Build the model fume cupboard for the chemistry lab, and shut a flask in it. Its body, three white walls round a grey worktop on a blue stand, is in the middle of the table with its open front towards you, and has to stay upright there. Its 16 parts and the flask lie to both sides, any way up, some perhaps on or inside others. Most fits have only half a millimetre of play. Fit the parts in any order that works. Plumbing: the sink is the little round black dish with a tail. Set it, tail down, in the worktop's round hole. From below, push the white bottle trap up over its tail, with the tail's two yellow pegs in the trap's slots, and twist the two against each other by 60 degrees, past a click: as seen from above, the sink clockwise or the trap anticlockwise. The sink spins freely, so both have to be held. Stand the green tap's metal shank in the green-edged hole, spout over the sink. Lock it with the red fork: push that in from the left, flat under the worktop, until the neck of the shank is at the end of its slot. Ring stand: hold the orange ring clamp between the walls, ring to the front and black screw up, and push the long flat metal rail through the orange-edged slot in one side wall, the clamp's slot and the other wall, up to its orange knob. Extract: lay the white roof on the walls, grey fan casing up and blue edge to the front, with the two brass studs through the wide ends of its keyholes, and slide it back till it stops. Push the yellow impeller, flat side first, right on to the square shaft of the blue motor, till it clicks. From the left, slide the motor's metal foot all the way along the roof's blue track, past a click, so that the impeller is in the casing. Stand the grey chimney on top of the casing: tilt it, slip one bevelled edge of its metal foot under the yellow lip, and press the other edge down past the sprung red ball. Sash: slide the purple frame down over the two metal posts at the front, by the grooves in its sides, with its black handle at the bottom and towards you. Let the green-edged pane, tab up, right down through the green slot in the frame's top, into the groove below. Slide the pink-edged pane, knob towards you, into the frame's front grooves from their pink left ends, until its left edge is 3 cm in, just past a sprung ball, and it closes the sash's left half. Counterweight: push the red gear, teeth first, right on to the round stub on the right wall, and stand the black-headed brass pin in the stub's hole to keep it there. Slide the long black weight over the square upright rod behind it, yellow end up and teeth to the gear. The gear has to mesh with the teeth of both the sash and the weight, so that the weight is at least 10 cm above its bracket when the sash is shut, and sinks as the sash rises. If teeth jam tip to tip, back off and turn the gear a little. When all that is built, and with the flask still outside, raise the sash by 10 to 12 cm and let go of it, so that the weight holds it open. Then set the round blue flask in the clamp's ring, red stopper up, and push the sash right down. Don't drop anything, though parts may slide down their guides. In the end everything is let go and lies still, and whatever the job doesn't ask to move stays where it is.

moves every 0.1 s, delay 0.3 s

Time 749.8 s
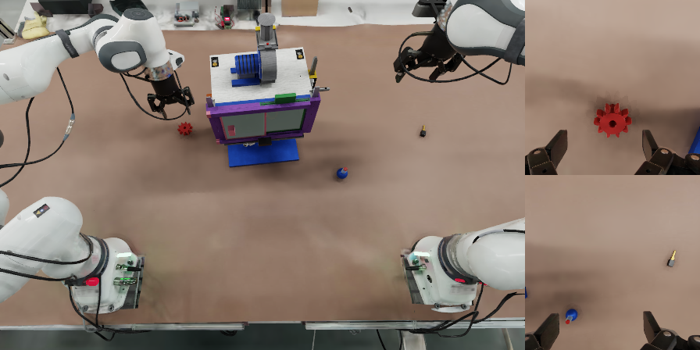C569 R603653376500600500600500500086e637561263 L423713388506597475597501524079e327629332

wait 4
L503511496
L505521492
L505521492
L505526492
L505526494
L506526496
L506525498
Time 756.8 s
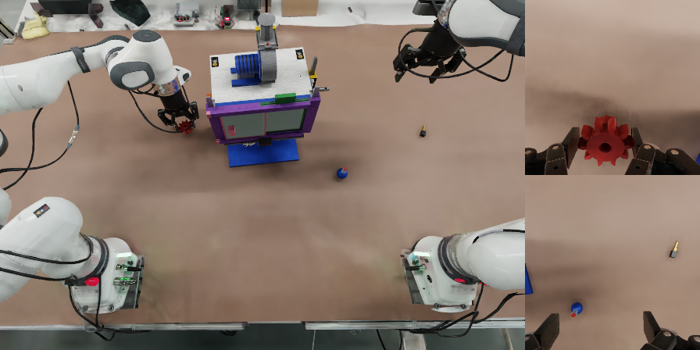C569 R600650373497600492600502493086e636561266 L429721383511596474597495525057e326633331

R477491499486513503495 L508454500499497487490
R482493500489509502500 L507466501500498489490
R482492500489509502500 L510464501500497488490e487501489
R481491499489511502500 L513462501499497486490e487503489
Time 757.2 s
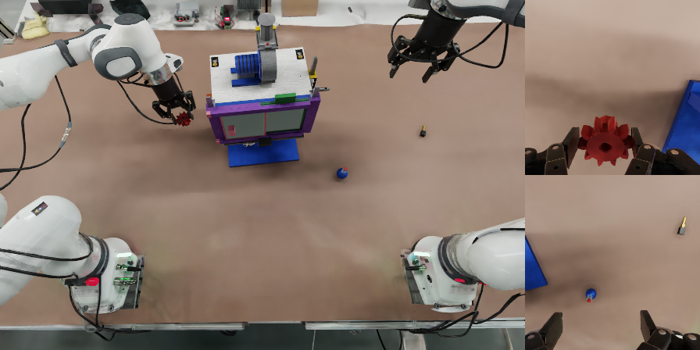C569 R595648373494598481599503483080e634562273 L430710383520594474596488527057e322631328

R479489498487513503500 L516456502499496483490
R484491500490510502500 L511465503500497487490
R485491501489510502500 L510463504500497486490
R484491500488511503500 L512460503499497485490e488507490
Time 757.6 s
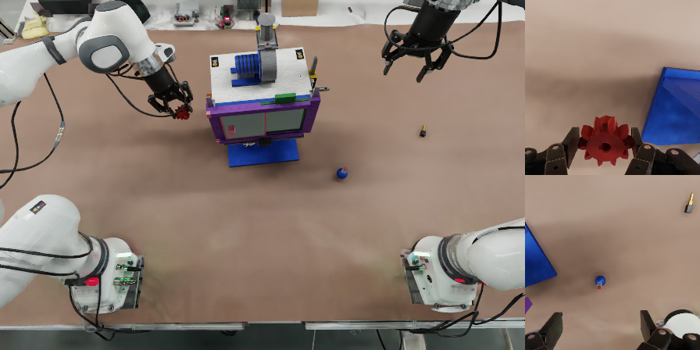C569 R589645372489595471596503473080e632563280 L433698383532591473593476529057e319629325

R481489499486513503500 L515454503499496482490e488508489
R486492501490510502500 L512464504499497486490
R485492501489510502494 L510462504500496486490
R484491500488511502494 L511459504499496485490
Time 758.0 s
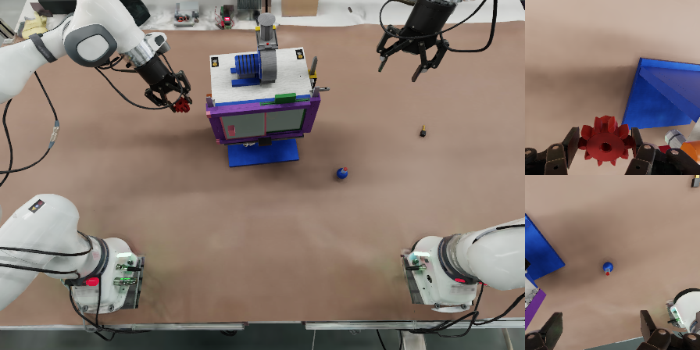C569 R584642371483591462593502463080e630564285 L436687383543586473589466532056e317628323

R481488499486512503494 L514451504499496482490
R486490501490510502500 L510461504499497485490e490509492
R486490502490510502500 L511460504499497483490e490511492
R485490500488511502500 L511458504499496482490
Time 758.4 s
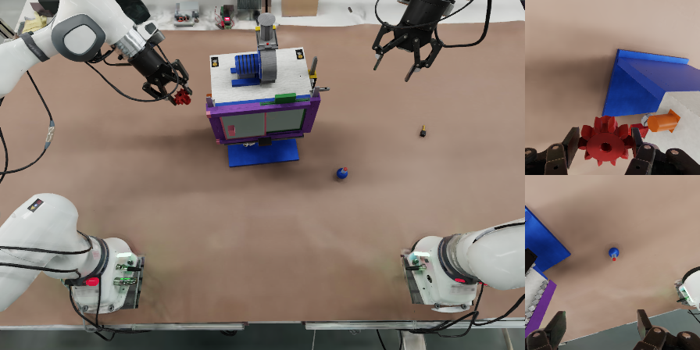C569 R580640370479587456590500456074e629565289 L438678384551582474584459534056e315627321

R482488498486513503500 L512452505499496481490
R487491500489510502500 L508461504500496485490
R486491501489510502500 L512459502499496484490e492512494
R485489500488511502500 L516456500499496483490e492513494
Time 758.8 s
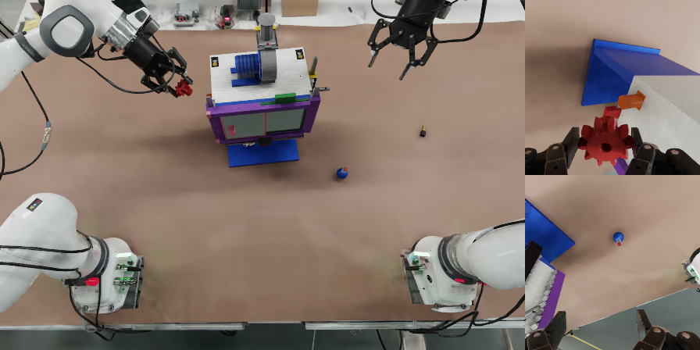C569 R574637369471581449585497447074e628567293 L443665384563574475577447537056e313627319

R481487499486512503500 L519452498498496481490
R487490501489510502500 L513462499499497485490
R487490501489510502494 L515461497499497484490e493513496
R485489500488511502494 L519459495499496483490e493514496
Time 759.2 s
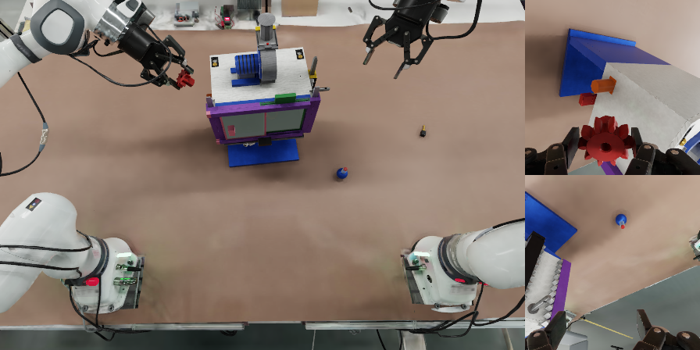C569 R570635368465576444580494441074e628568296 L447656383571567476570440539056e312626318

R482487499486512502494 L523455493499496481490
R487490500489510502500 L516465495499497485490
R487490500489510502500 L518464492498497485490
R486489500488511502500 L521462491498496483490e496514499
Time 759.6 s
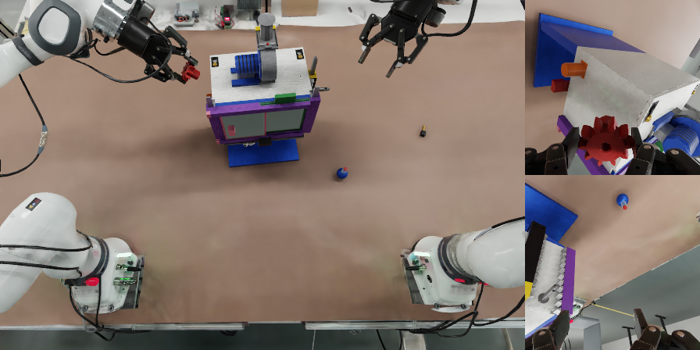C569 R565632368457568440574489434068e627569298 L454646381579556478560432541056e312626317

R483487499486512502500 L527457489497495481490e497515501
R488490499489509502500 L520465492497496485490
R488491498488510502496 L521465491498497485490
R486490497487511502500 L523461492498496485490
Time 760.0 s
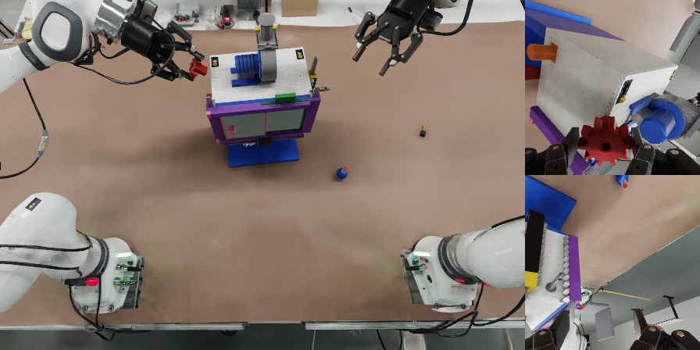C569 R560629367450561438568483428068e627569299 L462638378586547479551425543056e312626317

R484488496485513503500 L529455490497496482490e504513509
R489492496488510502500 L523461492497497485490e504511508
R489492496488510502500 L525461491497497485490
R487491496487511502500 L526460493497497485490
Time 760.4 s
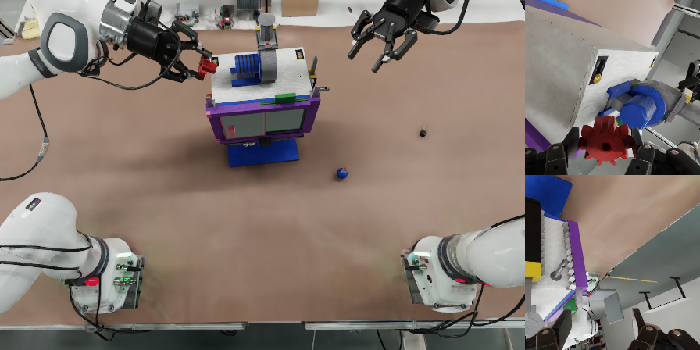C569 R555626367443553437562477425064e627570300 L469632373591538482542420544056e312626318

R483489496485513503500 L530455492497496483490
R487492496489511502500 L523461494497497486490
R487493496489511502495 L524459492496497485490
R486491496488513502495 L524457493496497484490
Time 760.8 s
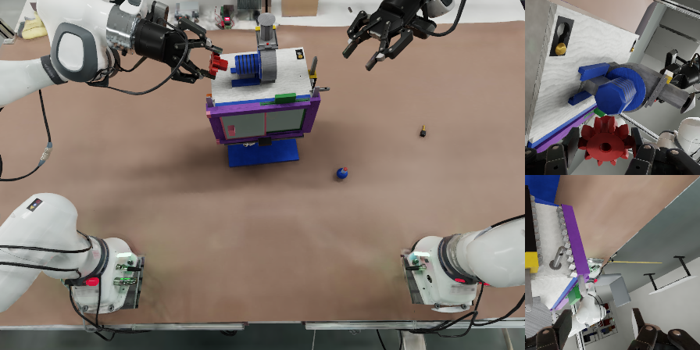C569 R551623367437545437556470423064e627570300 L477625369595528484532417545056e315626320

R483488495486514502495 L527452492496496482490e516510518
R487491495490512501500 L520460494496498485490e513510515
R486490493489513501500 L522460493496498485490
R482487491487514501500 L524459494497497485490
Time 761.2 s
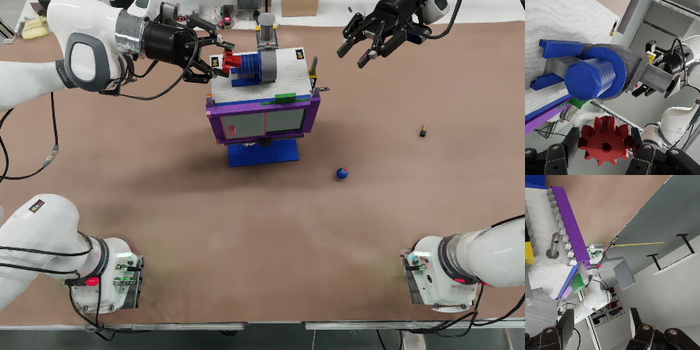C569 R547621367430536438550463422059e628570300 L485617365597518486522414546056e318626324

R481486490487514501500 L523459495498497484490
R477485488484516502500 L524461495498497485490
R474484488482518502500 L522464496498497486490
R472483488480520502494 L514471501498498490490
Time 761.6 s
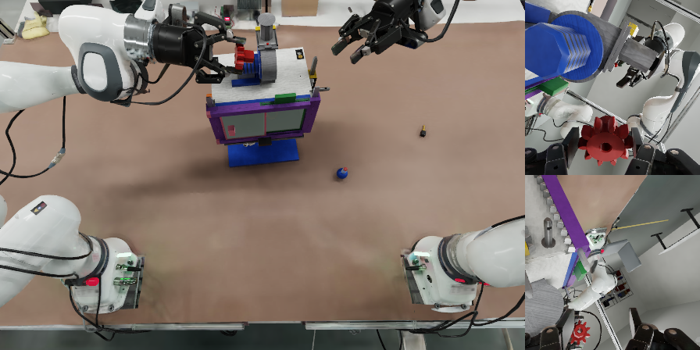C569 R543619367424529441545457422059e628569298 L492611361599508487513413548056e322626327

R472483487479521502494 L506478505498498493490
R472483486479521502492 L500484510498498495490
R473483485478521502500 L496485513498498496490
R474484485478521502500 L496486513498498496490
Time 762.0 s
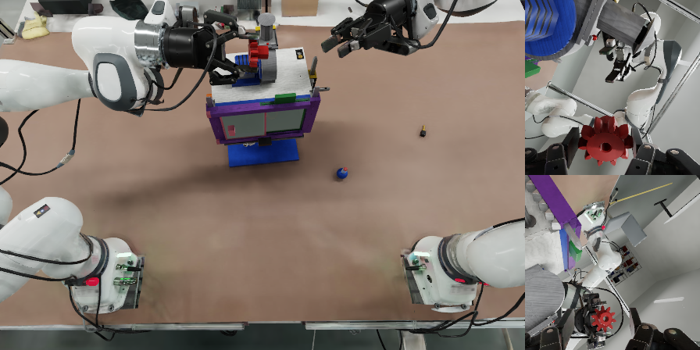C569 R533613367414515451534444424053e628567293 L499604356599498487504413549056e328626332

R477485486479520502500 L496486513498498496490
R484490487484516501500 L497487512498498496490
R488492488486514500500 L497489508498499497490
R491494490487512500500 L498491504
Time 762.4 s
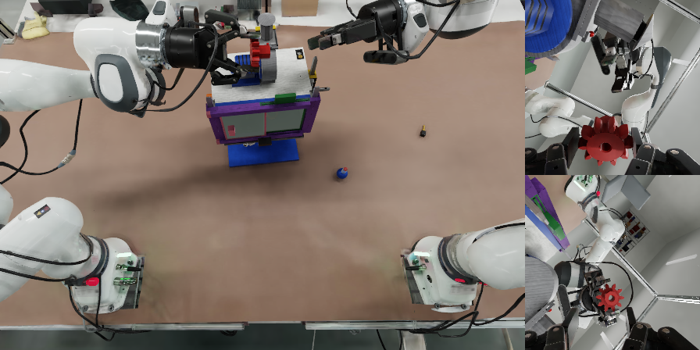C569 R524607365406502466523431432051e629564285 L499603357599497489503413549056e329626332

R492494492488511500500 L499494500
R493496492490510500500 L500497498
R495497492491508499500 L501499497
R496498493492508499495 L502500497
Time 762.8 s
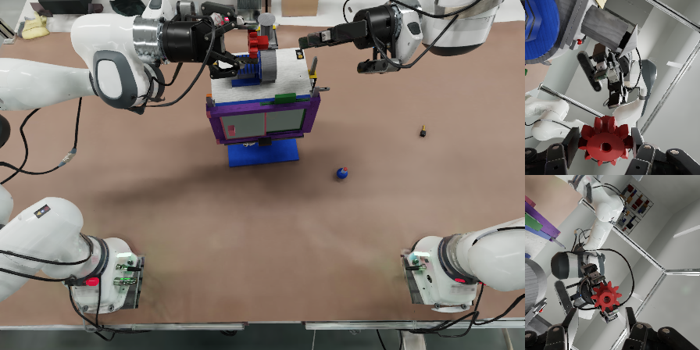C569 R519604364403496476518424438051e630563278 L498601360599495491500413550056e329627332

R496497493492508499495 L502501497
R496497493492508500495 L502501498
R497498492493507499500 L501502499
R500500492494505499500
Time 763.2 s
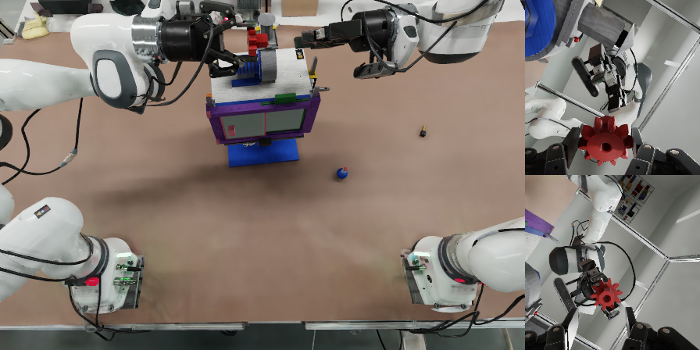C569 R516603364402494482516420442046e631562275 L498600360599493490499414551056e329628333

R502501493495504498500
R504502495496504499500
R504502496497503499500
R504502495497503499500
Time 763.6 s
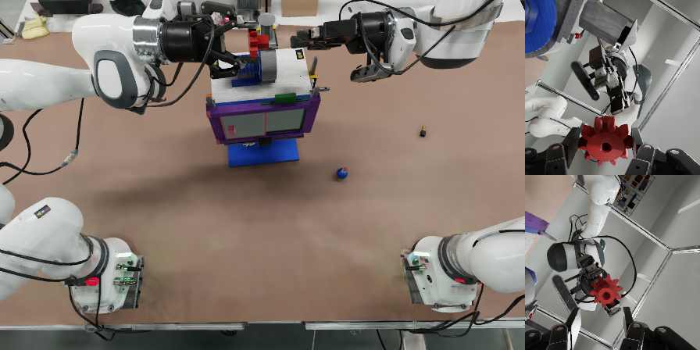C569 R515602363401493485515418444046e631562274 L499600359599493490500414551056e329628333

R503502495497503499500
R503501495498503499500
R503500495
R502499496
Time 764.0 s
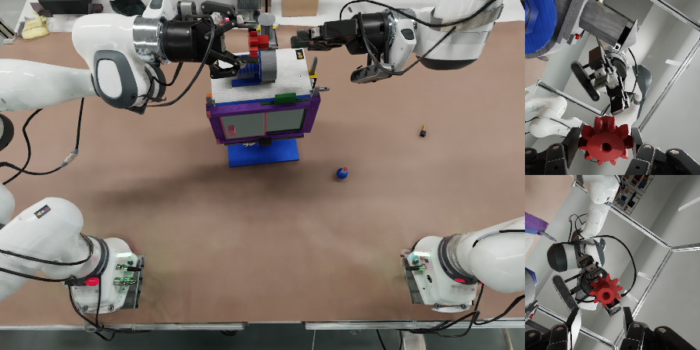C569 R515602363401493486514417446046e631562273 L499600359599494490500414551056e329628333

R501499499
hold
R499501502
R499501503
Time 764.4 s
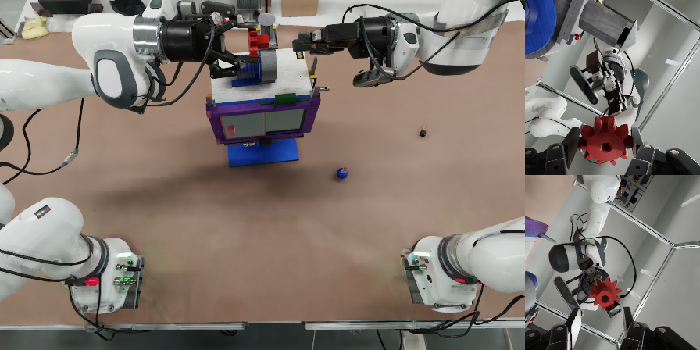C569 R516602361401493488512416446046e632561270 L498600359599494490500414551056e329628333

R499501503
R499501503
R499501503
R499501503
R499501503
R499501502
R498501502
R498501502
R498501502
R498500501
R499499501
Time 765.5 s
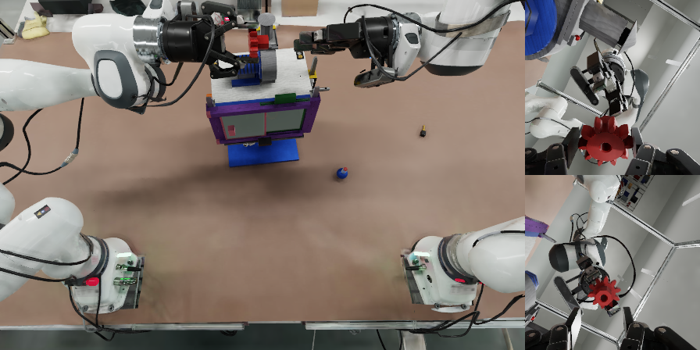C569 R516602361401493489512416447046e632561270 L499600359599494490500414550056e329628333

hold
hold
hold
hold
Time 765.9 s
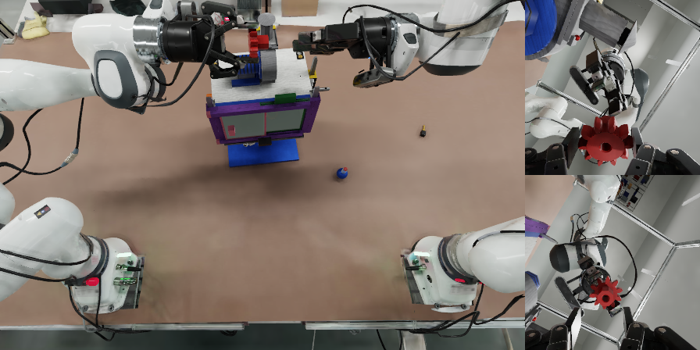C569 R516603362401493489512416447046e632561270 L499600359599494490500414550056e329628333

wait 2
R488500498
R476500497
R477500498
R472501499
R473501501500501499500
R473501501
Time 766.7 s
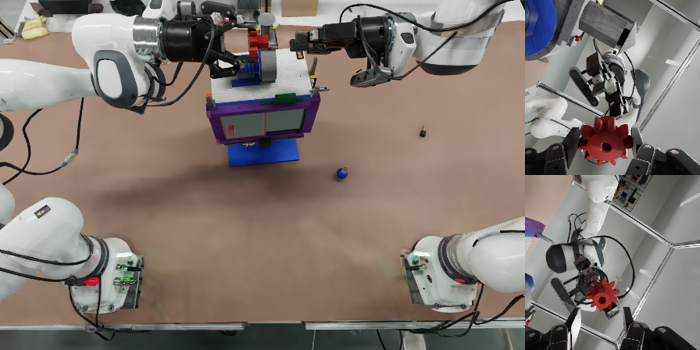C569 R512601361401492487513416447046e631562271 L498600359599494490500414550056e329628333

R475501501
R481501502
R484501502
R487501502
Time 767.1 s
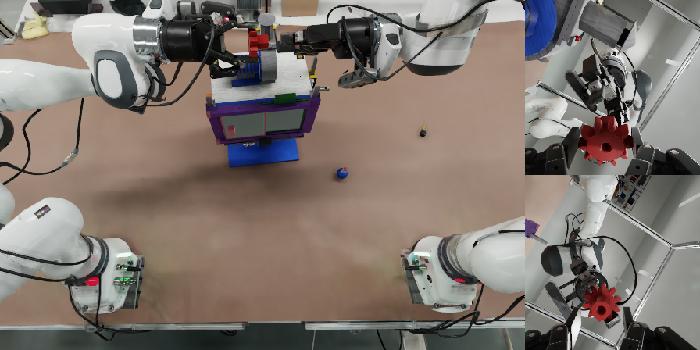C569 R505601360401492487514416447046e629562273 L498600359599494490500414550057e329628333

R487501501
R486501501
R486500500
R486500500
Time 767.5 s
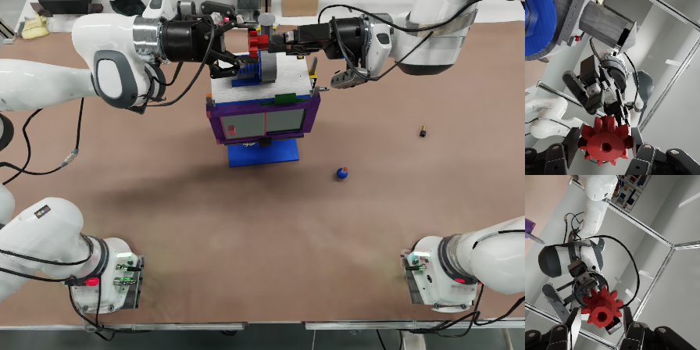C569 R502601360401492486514416447046e628562275 L498600359599494490500414550057e329628333

R489501501
R492501502
R494502502
R495502502
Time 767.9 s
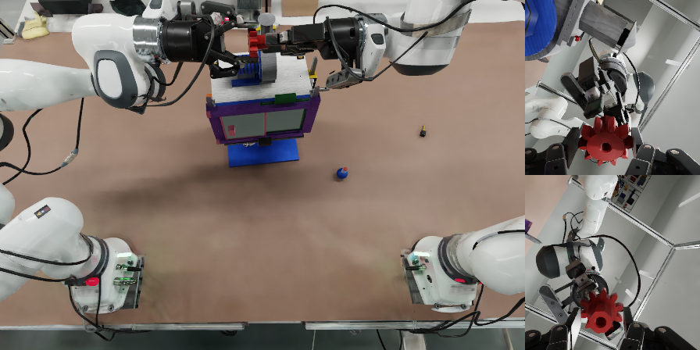C569 R499601359401492486514416447046e627562275 L498600359599494490500414550057e329628333

R496502502
R496501502
R496501501
R498500501
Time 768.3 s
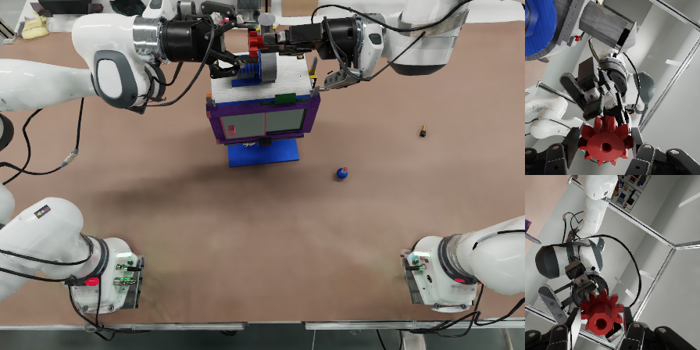C569 R499601360401492487514416447046e627562276 L498600359599494490500414550057e329628333

hold
hold
R502500502
hold
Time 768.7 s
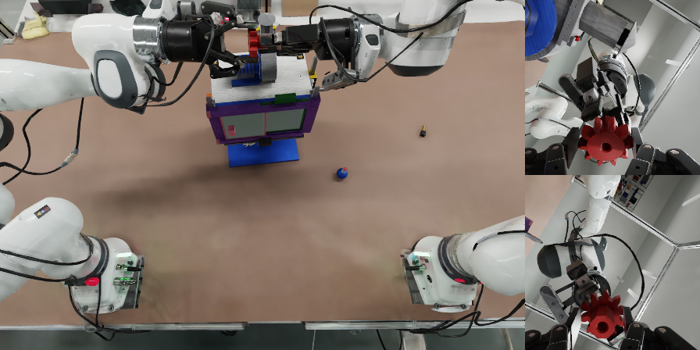C569 R497601360401493488512416447046e627562276 L498600359599494490500414550057e329628333

hold
hold
hold
hold
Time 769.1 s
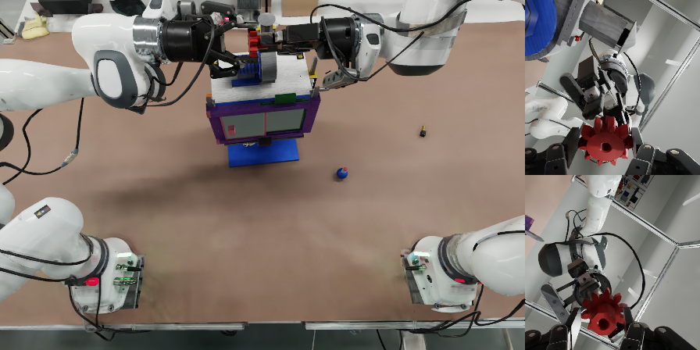C569 R498601360401493488512416447046e627562276 L498600359599494490500414550057e329628333

hold
R500500499500499500460
R500500499500499500460
R500500499500499500460
R500500499500499500469
R501500499500499500476
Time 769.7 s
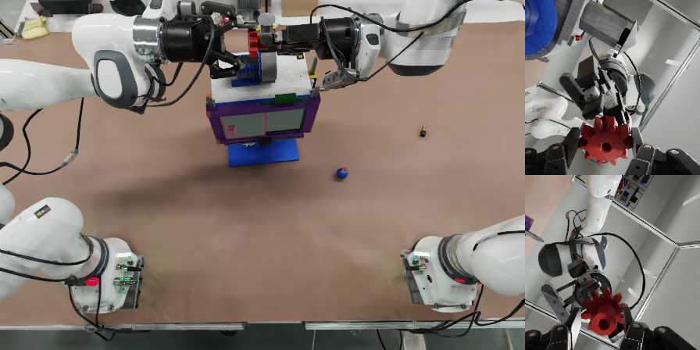C569 R498601360401493488512416447031e627562276 L498600359599494490500414550057e329628333

R501500499500499500476
R501500499500499500476
hold
hold
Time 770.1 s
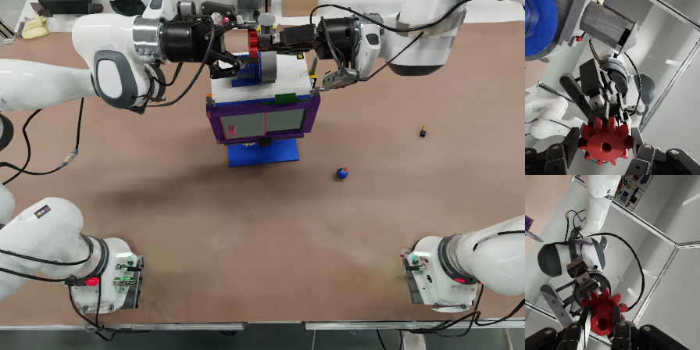C569 R498601360401493488512416447024e627562276 L498601359599494490500414550057e329628333

hold
hold
hold
hold
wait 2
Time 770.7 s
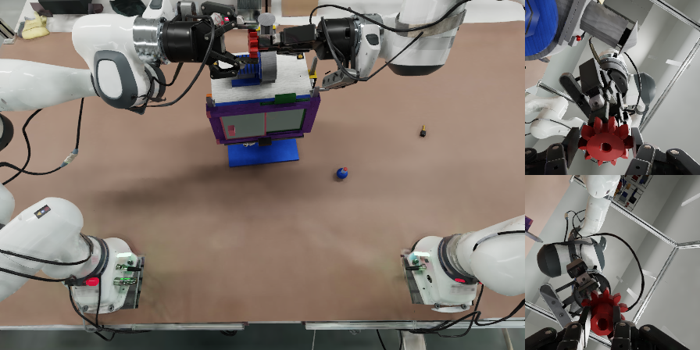C569 R498601360401493487513416447024e627562276 L498601359599494490500414550057e329628333

L500499500500500500515
L500499500500500500515
L500500501500500500515
L500500501500500500509
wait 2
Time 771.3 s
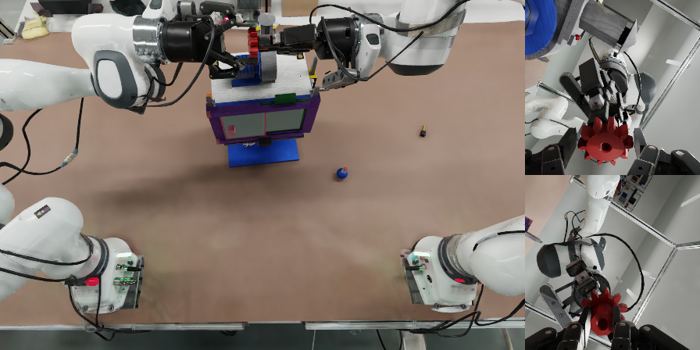C569 R498601360401493487513417447024e627563276 L498600359599494490500413550067e329628333

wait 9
L491501501
L483501502
L473502502
L466501501
L458499497
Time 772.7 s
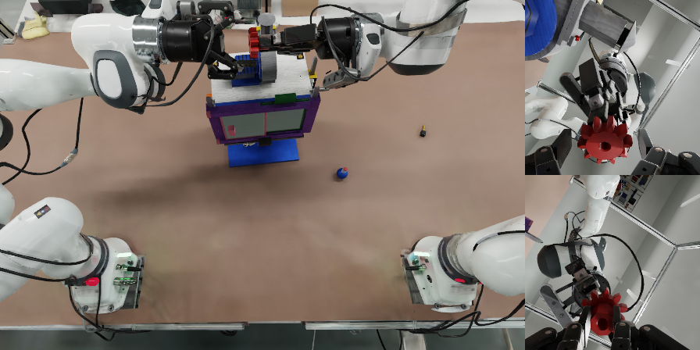C569 R498601360401493487513416447024e627563276 L498601360599495490500413550071e327628332

L453498494499502497500
L456495492499503495500
L461493490498503494500
L465496489500505498500e475523478
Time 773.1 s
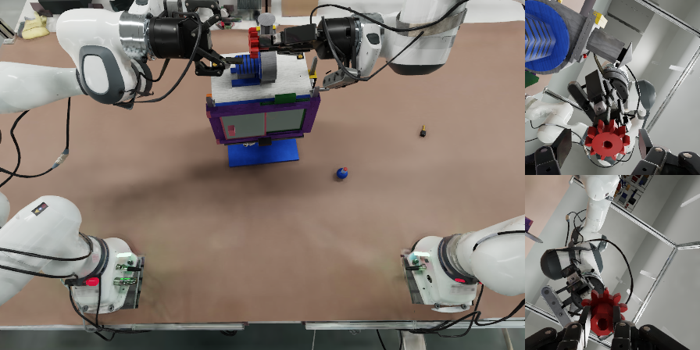C569 R498601360401493487513416447024e627563276 L490603363600499492503413549071e322628328

L468500489502506502500e477511477
R511506502498501499490 L464506491504507509500
R522511504496501498490 L459511494505506514500
R522512503496500499490 L467509497504505511500
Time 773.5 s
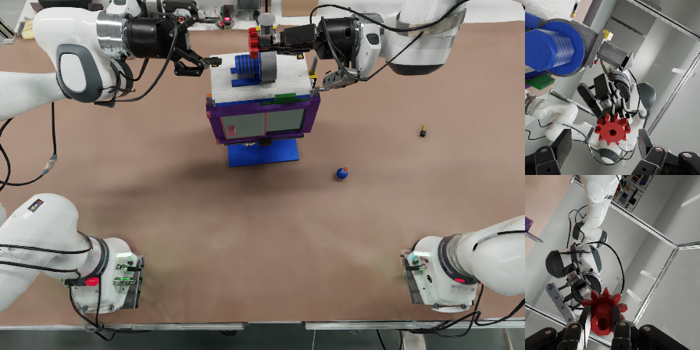C569 R498601360401493487513416447024e627563276 L479605364600501492505413549071e313632320

R532516502495500499490 L470509501504503512500
R539517499494499500490 L475511502504504512500e492476479
R546520498493499499490 L476513503505504514500
R551520498493499499490 L475514505505504516505
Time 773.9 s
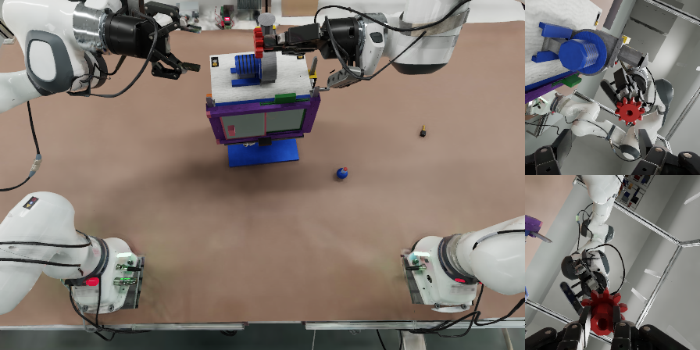C569 R502605363401495489510414450024e627562277 L466610363598516487520413544071e306630311

R552519497493500499490 L474514507506503517505
R552518496492500500490 L473514507506503517500
R539511493494500501490 L480509506505503512500
R539512492494499501490 L480509506505503512500
